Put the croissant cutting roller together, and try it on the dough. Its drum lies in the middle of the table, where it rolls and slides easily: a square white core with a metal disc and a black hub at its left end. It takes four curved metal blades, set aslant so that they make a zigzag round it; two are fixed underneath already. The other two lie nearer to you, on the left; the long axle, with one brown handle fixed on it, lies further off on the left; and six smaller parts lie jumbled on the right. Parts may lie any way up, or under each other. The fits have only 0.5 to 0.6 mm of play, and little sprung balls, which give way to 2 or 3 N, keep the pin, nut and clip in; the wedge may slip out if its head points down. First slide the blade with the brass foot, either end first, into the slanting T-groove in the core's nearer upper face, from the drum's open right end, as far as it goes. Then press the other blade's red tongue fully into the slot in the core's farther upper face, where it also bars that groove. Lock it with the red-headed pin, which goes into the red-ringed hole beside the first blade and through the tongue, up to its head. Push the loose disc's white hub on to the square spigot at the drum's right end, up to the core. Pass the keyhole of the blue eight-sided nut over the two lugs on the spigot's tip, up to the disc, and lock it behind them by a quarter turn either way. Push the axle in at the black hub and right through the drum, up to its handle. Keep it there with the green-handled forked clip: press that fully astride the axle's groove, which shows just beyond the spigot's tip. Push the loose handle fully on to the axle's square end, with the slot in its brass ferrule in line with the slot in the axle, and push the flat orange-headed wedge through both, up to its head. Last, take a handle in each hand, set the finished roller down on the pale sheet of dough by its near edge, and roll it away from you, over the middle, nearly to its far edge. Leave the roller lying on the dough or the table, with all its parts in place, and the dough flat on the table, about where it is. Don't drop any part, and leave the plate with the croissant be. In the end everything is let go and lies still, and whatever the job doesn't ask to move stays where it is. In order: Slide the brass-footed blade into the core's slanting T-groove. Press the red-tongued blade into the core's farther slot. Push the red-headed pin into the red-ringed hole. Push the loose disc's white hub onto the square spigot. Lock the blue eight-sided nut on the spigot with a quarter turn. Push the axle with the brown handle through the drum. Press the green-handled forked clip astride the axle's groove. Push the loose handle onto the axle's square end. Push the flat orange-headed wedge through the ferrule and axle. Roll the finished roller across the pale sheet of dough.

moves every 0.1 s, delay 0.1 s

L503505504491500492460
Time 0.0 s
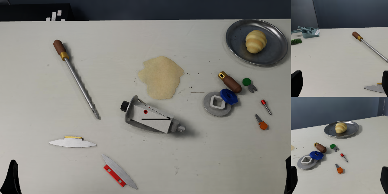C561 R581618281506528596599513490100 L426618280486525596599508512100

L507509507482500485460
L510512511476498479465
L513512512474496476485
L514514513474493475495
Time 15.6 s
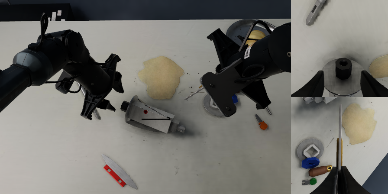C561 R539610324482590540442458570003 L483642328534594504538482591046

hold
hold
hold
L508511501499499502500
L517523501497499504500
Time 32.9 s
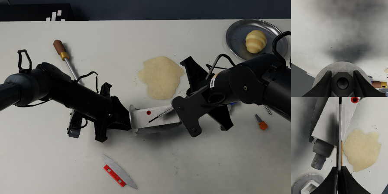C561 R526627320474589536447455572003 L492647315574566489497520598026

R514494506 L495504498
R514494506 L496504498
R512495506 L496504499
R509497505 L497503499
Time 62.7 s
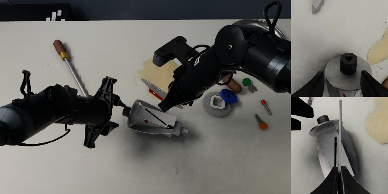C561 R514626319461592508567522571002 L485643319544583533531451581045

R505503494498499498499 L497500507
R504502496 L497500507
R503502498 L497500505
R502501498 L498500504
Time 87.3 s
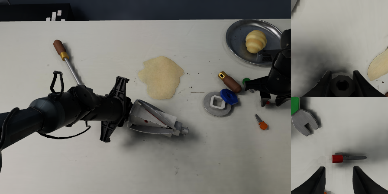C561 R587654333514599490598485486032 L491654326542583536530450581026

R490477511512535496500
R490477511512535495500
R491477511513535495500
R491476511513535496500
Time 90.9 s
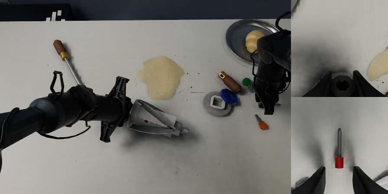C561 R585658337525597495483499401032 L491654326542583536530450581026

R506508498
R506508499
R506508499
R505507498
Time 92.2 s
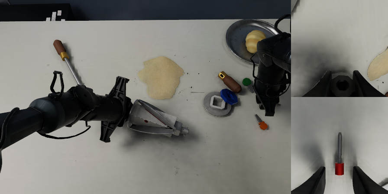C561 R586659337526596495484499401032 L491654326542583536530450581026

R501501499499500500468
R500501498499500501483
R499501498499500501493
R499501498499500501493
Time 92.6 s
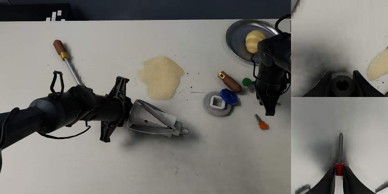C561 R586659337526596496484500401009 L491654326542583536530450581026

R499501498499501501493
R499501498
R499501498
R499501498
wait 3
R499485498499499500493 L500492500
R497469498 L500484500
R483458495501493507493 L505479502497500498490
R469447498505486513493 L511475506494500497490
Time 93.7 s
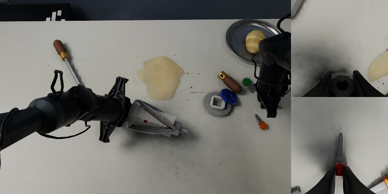C561 R586658334524596490484494402009 L490654326541584535531451582026

R456445498508480518493 L519475510490498496490
R450448493508477520493 L523479513487497497490
R447451490509475521493 L523485513486496501490
R447452490511474521493 L524487512486496504490
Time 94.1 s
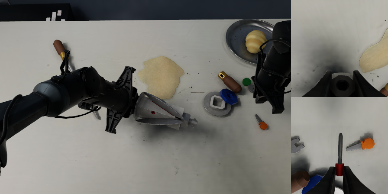C561 R573643330505600495503495400009 L496649329543587525529461587026

R447454490513474520493 L525487511488494508490
R448456490514474520493 L524486511490493510490
R448461490515474519493 L516488507495494507490
R448464491517475519493 L507490504498496504490
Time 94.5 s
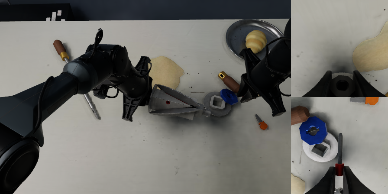C561 R558631324481598501529507405009 L504647332534593514527476593026

R448468491519475519493 L502491503
R448471491520476518493 L501491504
R447472493522477518493 L502490505
R446471493523478518493 L502489505503499498490
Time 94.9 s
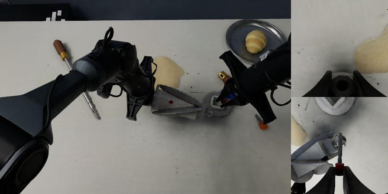C561 R542625317459591503550526417009 L505648332530595512526480594026

R445470492525478518493 L502491504
R445470491526479517493 L501493503
R462476497520486511493 L501494503
R480481503514493506493 L501495502
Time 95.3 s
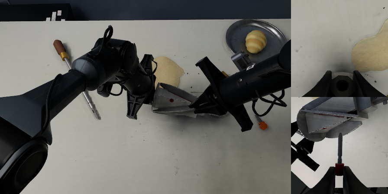C561 R525620311439579506560551438009 L505646333531594513526479594026

R493485506509499502493 L501497502
R497487507508500500493 L500499502
R498487507507501500493
R498487507507501500493
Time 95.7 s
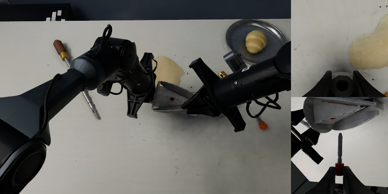C561 R522619311437577507560555442009 L505645333532594514526477594026

R498489506506500500493
R499493504504500500493
R499495503
R500497502
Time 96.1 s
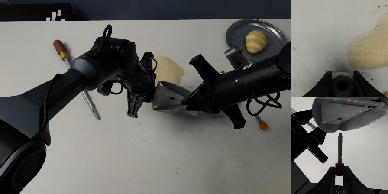C561 R522616312436576511559558444009 L505645334532594515526477594026

hold
hold
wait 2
R492511499
R483522499
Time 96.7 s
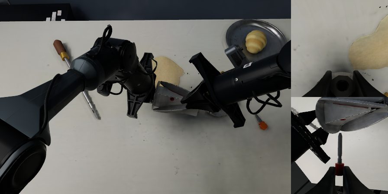C561 R521616313436576512559559445009 L505645333532594514526477594026

R478530499
R476536498
R481533499
R487527502
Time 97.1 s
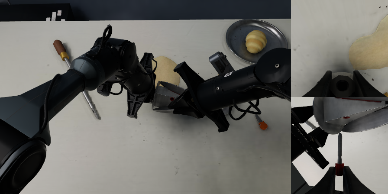C561 R515623312436576513561560447009 L505646333532594514526477594026

R494521505
R499517506
R501512504
R501508503
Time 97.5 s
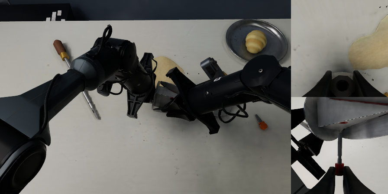C561 R512628313437576512561559447009 L505646333532594514526477594026

R501505503
R501504502
R501504502
R501504502
R501504502
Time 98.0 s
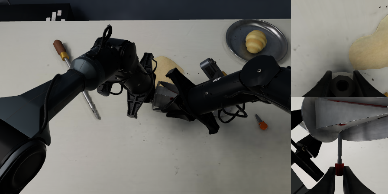C561 R512629314437576512561559446009 L505645333532594514526477594026

R501503501
hold
hold
hold
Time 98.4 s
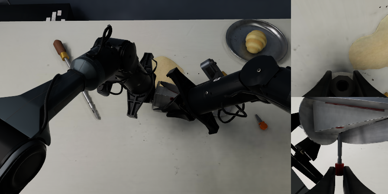C561 R513629314436576512560558445009 L505645333532594514526477594026

R501500502
R502499504
R502500505
R501500504
R501502504
R502503505
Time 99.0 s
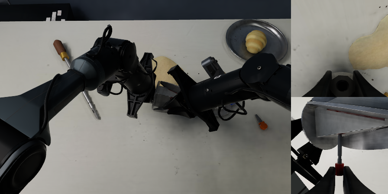C561 R513630316437576513559559445009 L505645333532594514525477594026

R502503507
R502502507
R501501504
R501500502
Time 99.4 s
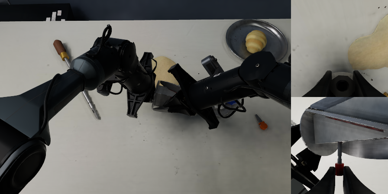C561 R514631318437576513560558445009 L505645334532594515525477594026

R501500502
hold
hold
R500498501
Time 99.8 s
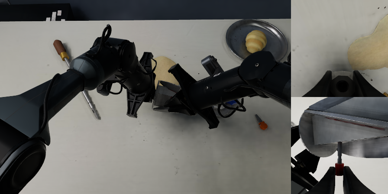C561 R514632318437577512560558445009 L505645334532594515525477594026

R500497501
R500498501
R500498501
hold
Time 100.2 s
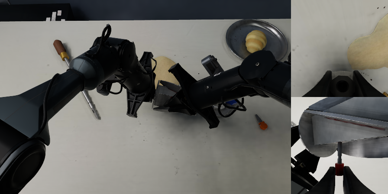C561 R514631318437576512560558445009 L505645334532594515525476594026

hold
R502499500503496505492
R504500500505493510492
R505503501509493509493
R503505501511496506492
R500506503509502501492
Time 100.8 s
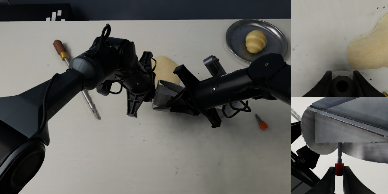C561 R515631318430570511558566452009 L505645334532594515525476594026

R498506506505507497492
R499503506499507497492 L501501499
R499500505494505499492
R501500504496501500493
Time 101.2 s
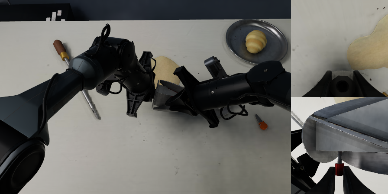C561 R515633320431570517556567452009 L505645334532594515524476594026

R502503505500498501492
R503504507
R503505508
R502505509502501500492
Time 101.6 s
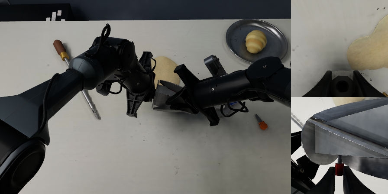C561 R515634322431570515557567452009 L505645334532594515525477594026

R501504508502503499492
R501504509501501500493
R502504511499500501492
R502503510
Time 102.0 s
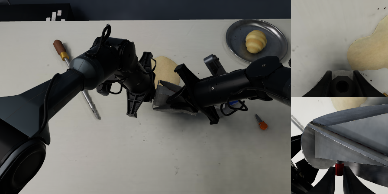C561 R515635323430570515557567453009 L504645334532594515524477594026

R503502508 L502498498
R503502507 L503498497
R503502507 L503498497
R503501506 L503499497
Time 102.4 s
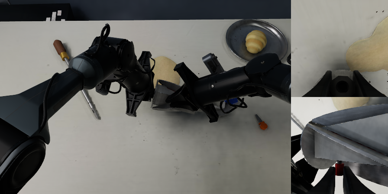C561 R515635324429570513558567453009 L504646335531594516524476594026

R503501506 L503499497
R502501505 L502499497
R502501505 L502499497
R502501504 L502499497
R502501504 L502499497
R502501504 L502499497
R502501504 L502499497
R502501504 L502499497
R502501504 L502499497
R502501504 L502499497
R502501504 L502499497
R502501504 L502499497
R503502506503503499493 L501500495498501501490
R505503509504503498493 L500500493498502502490
R506504511506504497493 L500500491497502502490
R507505512506505497493 L500501489497502502490
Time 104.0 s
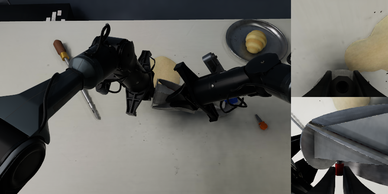C561 R515636324429570513558568454009 L504645335531594516524476594026

R508505513504505497493 L500501487496503502490
R509504515502505498493 L501501486495503502490
R509504516502507497493 L501501486495503501490
R509504516503509496493 L501501486495503501490
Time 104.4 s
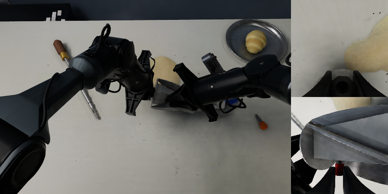C561 R515636324429570514558568456009 L504645336531594517524475594026

R509504516505509496493 L501501486495503501490
R510505517507509495493 L502501486495502501490
R511505516507506496493 L502501485495502501490
R512504515507503498493 L503501485495502501490
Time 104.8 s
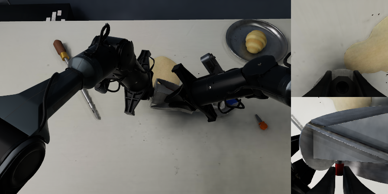C561 R515637324430570515559568457009 L503646336530594517525475593026

R511503515503503499493 L503500485494502501490
R511502515500503500493 L503500484494502501490
R510501515501506499493 L503500484494502501490
R510501515502509498493 L503501484495502501490
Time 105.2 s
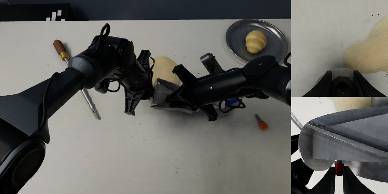C561 R515637325430570514560569459009 L503645336530594517525475594026

R510501515502509498493 L503501485495503501490
R510501514502509498493 L503501485495503501490
R509501514502509498493 L503501485495503501490
R509501514502509498493 L503501485495503501490
R510501514502509498493 L503501485495503501490
R510501514502509498493 L503501484495503501490
R509501514502509498493 L503501484495503501490
R509501514502509498493 L503501485495503501490
R509500514502509498493 L503501485495503501490
R509500514502509498493 L503501484495503501490
R509500514502509498493 L503501484495503501490
R509501514502509498493 L503501485495503501490
R509501514502509498493 L503501485495503501490
R510500514502509498493 L503501484495503501490
R510500514502509498493 L503501484495503501490
R510501514502508499493 L503501484495503501490
R510501514503508500493 L503501485495503501490
R510501514504507501493 L503501484495503501490
